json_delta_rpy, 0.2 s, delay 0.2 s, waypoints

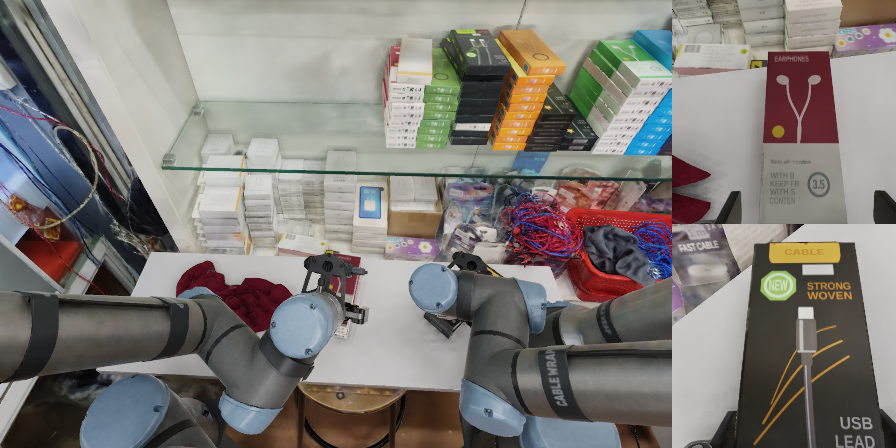R 294 -251 23, 36 -38 -85, -72 -69 0, 88. L 248 27 95, 54 -9 -83, -16 -99 0, 88. Camera -119 -6 773, 66 4 -75, 4 -100 -2

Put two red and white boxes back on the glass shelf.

{"right": {"position": {"x": 0.2, "y": -0.2, "z": -0.1}, "rotation": {"roll": -0.2, "pitch": 0.2, "yaw": 0.1}}, "left": {"position": {"x": 3.1, "y": 1.0, "z": -7.4}, "rotation": {"roll": 0.1, "pitch": 0.4, "yaw": 0.2}}}
